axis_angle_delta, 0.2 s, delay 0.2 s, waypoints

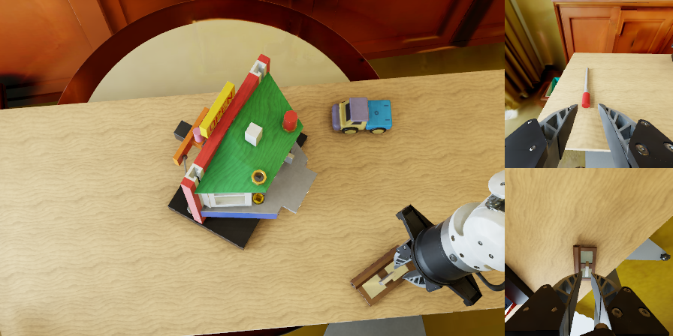R 215 -212 132, -3 29 -96, -86 -50 -12, 14. L 212 391 102, 86 -1 -52, -1 -100 0, 32. Camera 110 14 1064, 29 -4 -96, -12 -99 0

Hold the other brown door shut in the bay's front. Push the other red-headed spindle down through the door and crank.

right position: -0.1 0.5 -1.8; rotation: -0.31 0.44 -0.84 0.3; gripper: 1.4
left position: 1.2 0.6 -0.6; rotation: -0.10 -0.02 -0.99 1.1; gripper: 3.3
